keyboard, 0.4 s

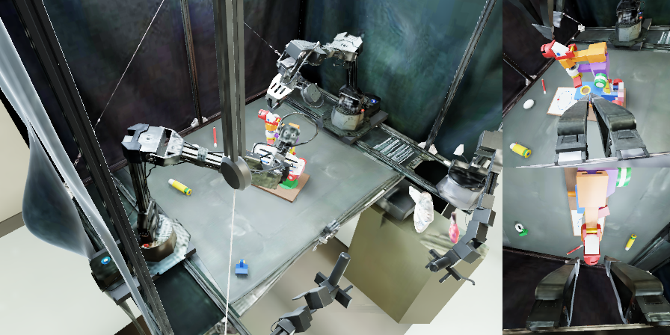R 72 688 966, -20 97 15, -52 3 -85, 33. L 79 748 828, 14 35 93, 94 26 -24, 0. Camera 1017, 0 71 71, 100 0 0

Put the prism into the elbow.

R> a1 f1
